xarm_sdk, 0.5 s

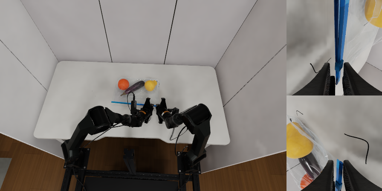R 323 -140 51, 72 27 -64, -68 4 -74, 12. L 319 -99 51, 69 -41 -60, 65 -3 76, 17. Camera -154 -39 1059, 48 0 -88, 3 -100 2
right.set_servo_cartesian([322.5, -140.1, 50.9, -131.1, 12.3, -79.8])
right.set_gripper_position(102)
left.set_servo_cartesian([319.2, -98.6, 50.6, 128.3, 14.1, 69.9])
left.set_gripper_position(145)

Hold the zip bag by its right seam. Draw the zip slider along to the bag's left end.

right.set_servo_cartesian([321.1, -142.0, 48.7, -132.0, 12.0, -80.0])
right.set_gripper_position(0)
left.set_servo_cartesian([322.1, -13.0, 48.6, 128.9, 13.6, 70.4])
left.set_gripper_position(96)
